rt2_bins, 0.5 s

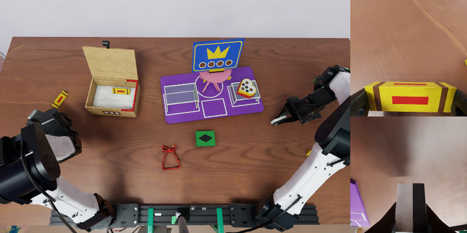R 333 -373 45, -19 47 -86, -93 -37 0, 17. L 310 516 38, 40 76 -52, 88 -47 -2, 71. Camera 67 36 793, 35 -1 -94, 0 -100 1

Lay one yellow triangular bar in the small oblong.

0 129 128 128 128 128 128 255 128 128 128 128 128 128 174
